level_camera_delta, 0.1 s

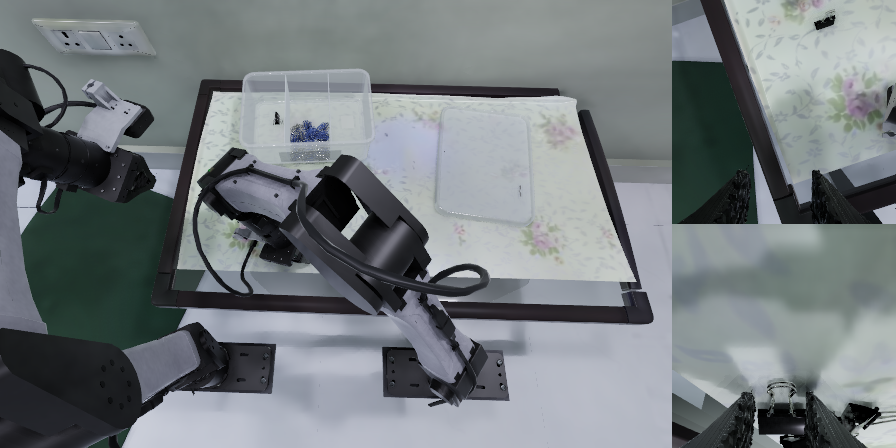R -55 647 202, 40 91 -12, 33 -2 94, 27. L -296 458 261, 14 93 33, 93 0 -38, 33. Camera 662, 0 93 38, 100 0 0

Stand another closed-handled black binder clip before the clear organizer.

R500500500500500500497 L500500500500500500499
